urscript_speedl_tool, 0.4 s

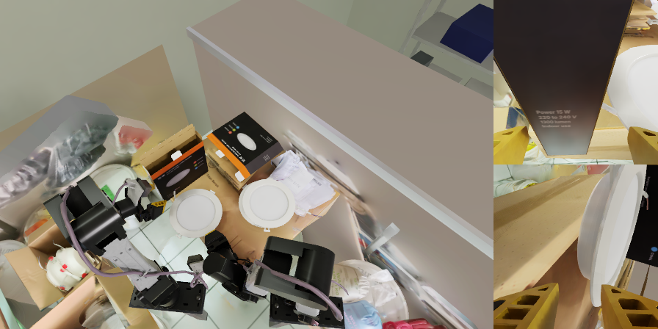R -85 860 265, -43 47 77, -29 -88 38, 28. L -277 834 401, 70 39 60, 66 -3 -75, 69. Camera 890, 2 84 53, 100 -3 0

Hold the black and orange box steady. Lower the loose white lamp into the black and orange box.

speedl(in_tool([0.002, 0.016, 0.047, 0.00, 0.01, 0.01]), a=5) # right
rq_move(179) # right
speedl(in_tool([0.008, -0.001, 0.026, 0.01, 0.02, 0.00]), a=5) # left
rq_move(185) # left
